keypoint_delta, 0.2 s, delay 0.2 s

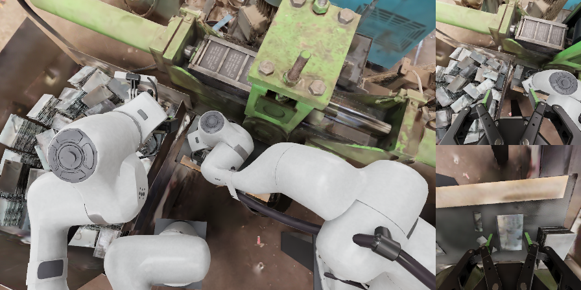R -10 982 241, 2 100 3, -90 0 44, 73. L -170 608 230, 5 87 49, 99 0 -11, 88. Camera 996, 0 97 25, 100 0 0

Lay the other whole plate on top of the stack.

R497510501503501497495501501
